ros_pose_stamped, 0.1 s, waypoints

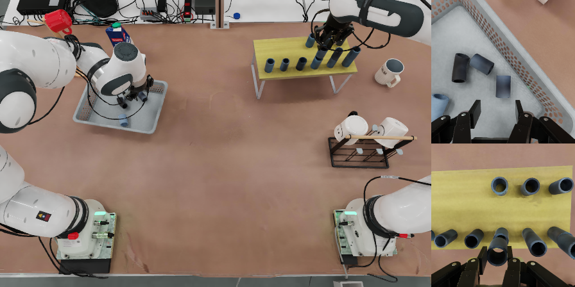R 591 -374 283, 1 1 -100, 7 -100 -1, 32. L 516 357 78, 18 16 -97, 67 -75 0, 54. Camera -91 18 1046, 36 1 -93, 0 -100 -1
right_pose: {position: {x: 0.5908, y: -0.3741, z: 0.2825}, orientation: {x: -0.999, y: -0.034, z: -0.007, w: 0.007}}
right_gripper: {position: 0.0325}
left_pose: {position: {x: 0.5165, y: 0.3569, z: 0.0781}, orientation: {x: -0.927, y: -0.354, z: -0.114, w: 0.043}}
left_gripper: {position: 0.0541}

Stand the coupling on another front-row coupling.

right_pose: {position: {x: 0.5910, y: -0.3764, z: 0.2805}, orientation: {x: -0.999, y: -0.036, z: -0.008, w: 0.001}}
right_gripper: {position: 0.0003}
left_pose: {position: {x: 0.5209, y: 0.3520, z: 0.0718}, orientation: {x: -0.929, y: -0.346, z: -0.124, w: 0.043}}
left_gripper: {position: 0.0538}
